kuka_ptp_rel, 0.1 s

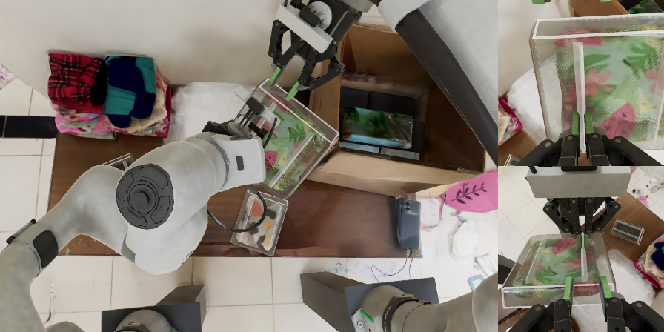R joints 40 13 -30 -95 38 81 -127, 473 -34 561, -46 45 -77, 70 72 1, 36. L joints -50 -28 20 -160 5 167 12, 403 32 470, 40 -39 -83, -70 -72 0, 10. Camera 212 78 1129, 21 -7 -98, -9 -100 5

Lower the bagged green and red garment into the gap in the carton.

R: GRIP(36.1)
L: PTP_REL {A1 0.07, A2 -0.02, A3 -0.05, A4 -0.04, A5 -0.10, A6 0.00, A7 0.11}
L: GRIP(0.0)
